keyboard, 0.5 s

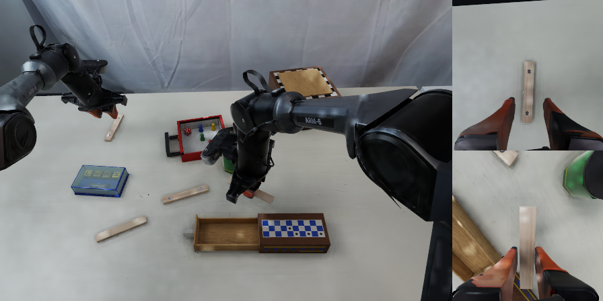R 40 533 382, 1 100 3, 52 -3 85, 17. L -340 524 631, 4 94 33, 99 -1 -10, 34. Camera 592, -2 73 68, 100 3 0

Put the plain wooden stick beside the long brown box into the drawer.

R> a28 r9 s43 i4 q17 l2 x17 L> x1
